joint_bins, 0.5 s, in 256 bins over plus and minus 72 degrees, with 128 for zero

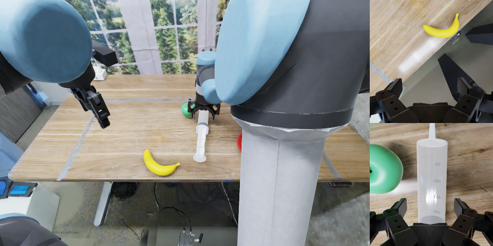R joints -174 -61 102 -132 -90 13, 586 -57 48, 1 0 -100, -12 -99 0, 74. L joints -205 -116 116 -88 -90 18, 328 247 315, -2 1 -100, -68 -73 0, 85. Camera 7 12 628, 68 2 -73, 1 -100 -2

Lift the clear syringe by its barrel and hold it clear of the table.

128 128 128 128 128 128 222 128 128 128 128 128 128 255
